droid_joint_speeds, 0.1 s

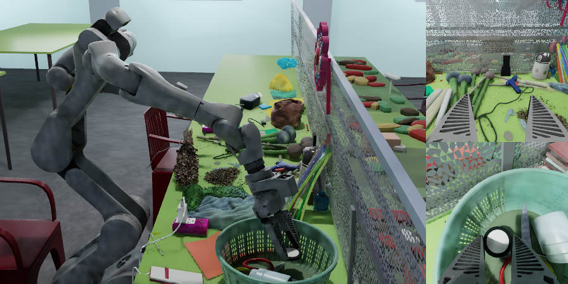R joints 43 -64 -117 -65 132 -33 -32, 640 -568 78, 41 -24 -88, -51 -86 -1, 59. L joints 126 -17 -5 -163 6 16 -20, 341 246 190, 93 -3 -36, -3 -100 -1, 119. Camera 546 -1769 827, -9 93 -34, 100 10 0

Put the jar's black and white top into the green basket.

[-0.16, 0.11, 0.01, 0.17, -0.03, 0.03, 0.13, 0.81, 0.00, 0.00, 0.00, 0.00, 0.00, 0.00, 0.00, 0.01]
